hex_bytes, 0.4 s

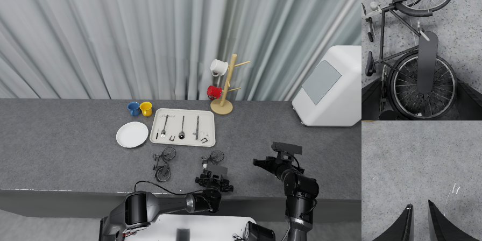R 358 607 309, 16 68 71, 98 -1 -22, 14. L 158 787 303, 20 75 63, 97 -4 -26, 76. Camera 804, 0 76 65, 100 0 0

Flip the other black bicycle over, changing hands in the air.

80A7FE7FE8038097E5DC38067FD7FD80080F801A69
